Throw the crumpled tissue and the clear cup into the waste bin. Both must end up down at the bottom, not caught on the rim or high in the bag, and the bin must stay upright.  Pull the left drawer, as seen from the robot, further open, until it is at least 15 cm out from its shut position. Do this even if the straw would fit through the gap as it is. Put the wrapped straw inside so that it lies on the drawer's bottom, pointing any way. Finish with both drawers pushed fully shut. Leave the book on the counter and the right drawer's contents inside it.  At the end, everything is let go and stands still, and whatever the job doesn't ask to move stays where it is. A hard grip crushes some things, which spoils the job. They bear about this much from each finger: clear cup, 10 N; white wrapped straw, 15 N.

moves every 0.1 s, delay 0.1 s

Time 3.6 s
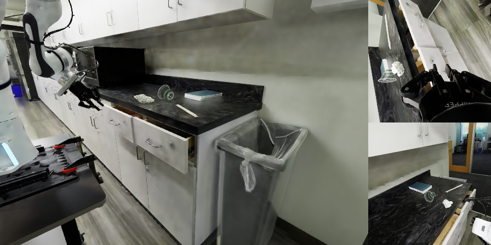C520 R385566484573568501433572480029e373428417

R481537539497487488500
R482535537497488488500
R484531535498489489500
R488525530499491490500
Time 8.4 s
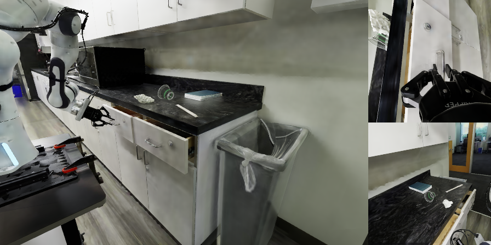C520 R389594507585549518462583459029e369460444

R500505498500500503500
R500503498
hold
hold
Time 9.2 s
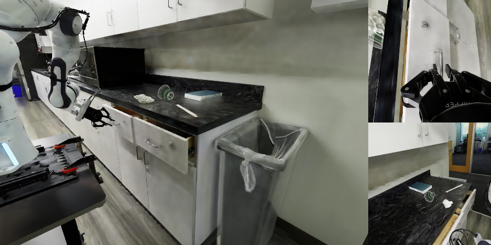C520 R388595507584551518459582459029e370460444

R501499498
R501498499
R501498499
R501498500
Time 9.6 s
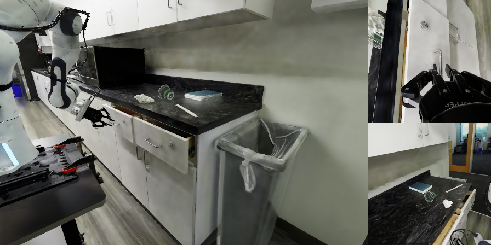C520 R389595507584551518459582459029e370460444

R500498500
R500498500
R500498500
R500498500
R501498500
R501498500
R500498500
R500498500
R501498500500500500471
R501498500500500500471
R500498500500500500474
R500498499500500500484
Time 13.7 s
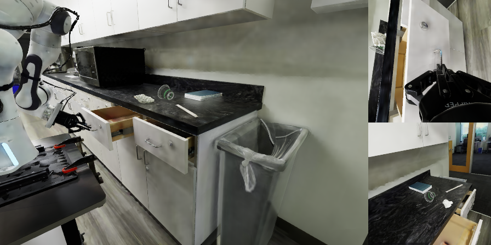C520 R364595483585550518460582460009e359457443

R492498491
R494498492
R494498492
R494498493
R494498493
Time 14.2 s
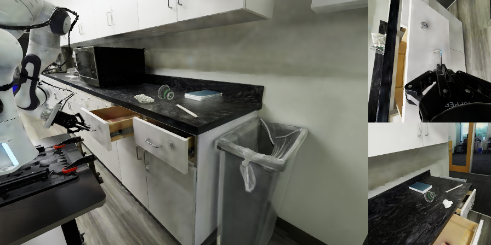C520 R364595482585550518460582460009e358457443

R496498494
R498498496
R500498499
R502498501
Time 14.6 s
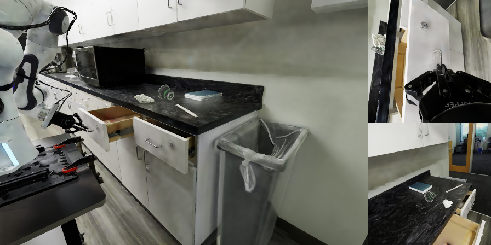C520 R362595480584550518460582460009e357457443

R503498502
R504498502
R504498502
R502499501500500500517
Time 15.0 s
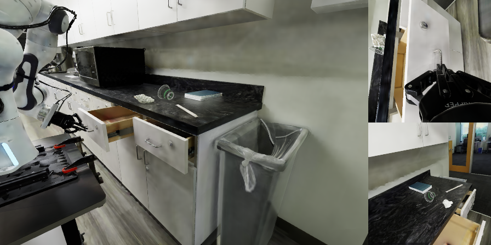C520 R362595480584551518459582460009e357456443

R500500500500500500517
R500500500500500500517
R498504501499499501508
R493507501
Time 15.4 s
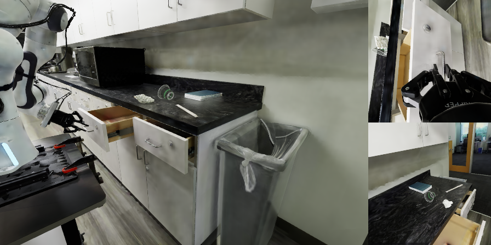C520 R363593479585550517460582460026e357454442

R491506502
R485500501
R480495501
R479482503498496502540
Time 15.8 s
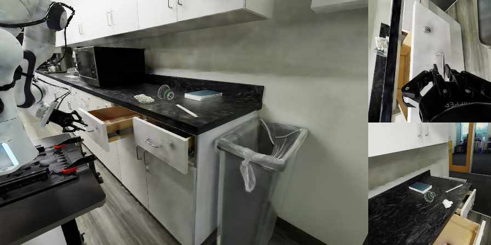C520 R361592478585550517459582460026e357453441

R481472505497494503540
R492458507495492505540
R502447509493490507540
R512439511491489510540
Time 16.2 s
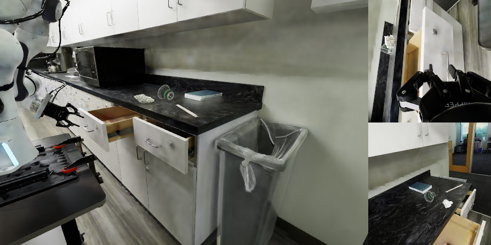C520 R358581478584551519460581457053e356444434

R518434512490487512530
R520431513490486512520
R519428513491485511511
R519431514491484511500
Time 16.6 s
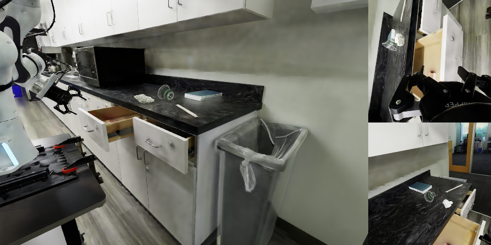C520 R365558481576562521457572445088e360424411

R518434515492483510500
R523446518492482510500
R526457520492482510500
R532474522491481511500
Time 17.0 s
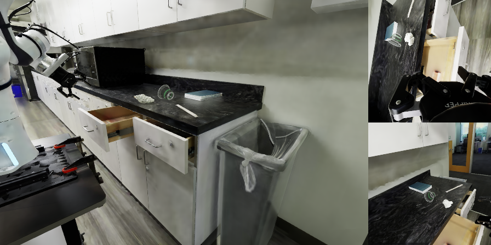C520 R373541482567570523458562434088e354414386

R535487525490481512500
R537496527489481513500
R537501528488481514500
R536503529488480514500
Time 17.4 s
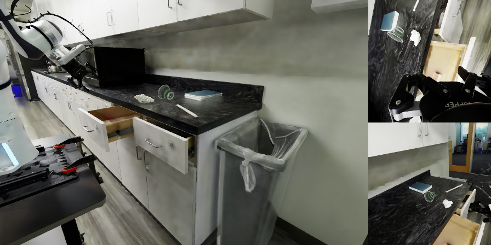C520 R386536485556579525462551422088e352412377

R537503531489480514500
R538502533489480513500
R539502536489480513500
R541504538489480513500
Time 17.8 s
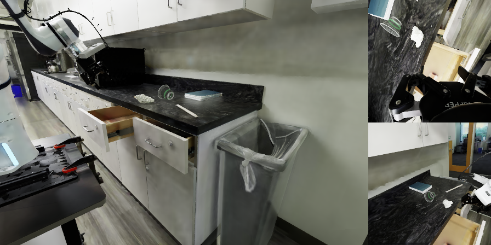C520 R398534487542588522469537412088e357412377

R543506540489479513500
R545508541489479513500
R548510540489480513500
R550511539488480512500
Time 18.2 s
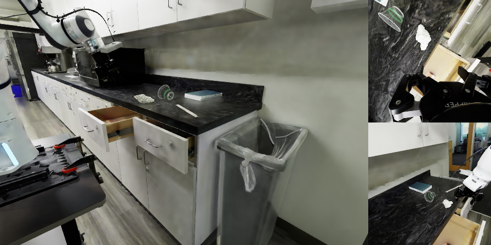C520 R410531491527594519480525405088e362412381

R551511538487481512500
R552511538487481512500
R550512538488482511500
R542514535491485509500
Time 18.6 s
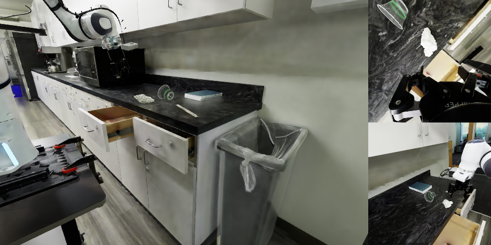C520 R422530495514598511493512401088e370414389

R538515532492487508500
R534516529493489507500
R532515526493490506500
R531515524494491506500
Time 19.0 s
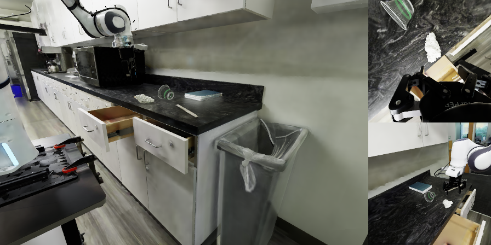C520 R429529499507600506502506400088e377417395

R527515522495493505500
R525516521496494504500
R524516519496494504500
R524516518496494504500
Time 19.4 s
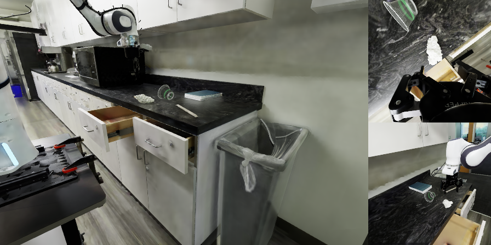C520 R433529501504600503507503400088e380419398

R525516517496494504500
R524517517497495504500
R522517516497496503500
R520518515498496503500
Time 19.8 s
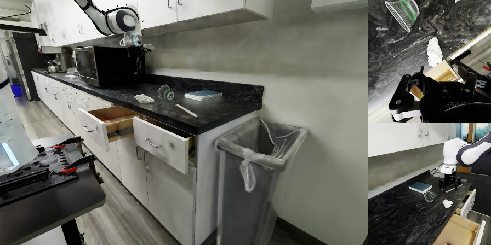C520 R435528502502600501509501400088e382420400

R518518514498497502500
R517518513498497502500
R516517513498497502500
R516517512498498502500
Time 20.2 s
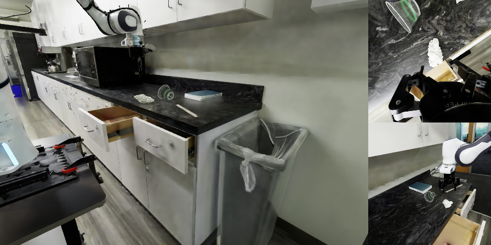C520 R436528502501600501510501401088e384421401

R516517512
R515517512
R512516510
R509513508
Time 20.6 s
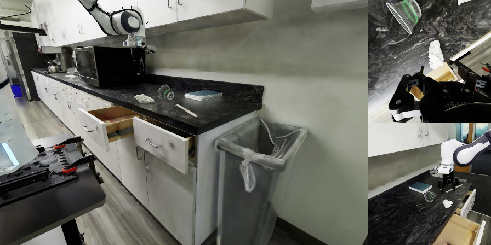C520 R439530504499600500512500401088e386423404

R505509505
R502505502
hold
R498498498
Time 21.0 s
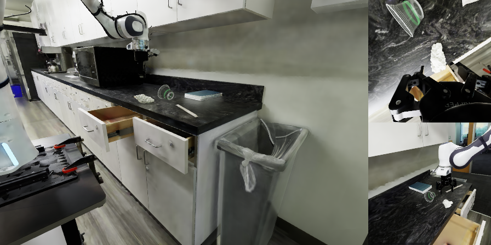C520 R440533506499600499512499401088e389425406

R497497498
R497497498
R497498497
R498498497
